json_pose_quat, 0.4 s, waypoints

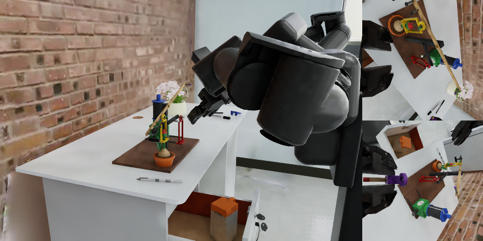R 320 -278 192, 40 68 -61, 86 -50 0, 18. L 317 86 184, 50 -58 -65, -58 -78 25, 30. Camera 55 958 423, 34 -90 -27, -94 -35 0
{"right": {"position": [0.320, -0.278, 0.192], "rotation": [0.220, -0.778, -0.448, -0.382], "gripper": 0.018}, "left": {"position": [0.317, 0.086, 0.184], "rotation": [0.235, 0.876, -0.237, 0.348], "gripper": 0.030}}

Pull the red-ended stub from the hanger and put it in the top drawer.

{"right": {"gripper": 0.000}, "left": {"position": [0.295, 0.082, 0.178], "rotation": [0.257, 0.864, -0.260, 0.346], "gripper": 0.031}}
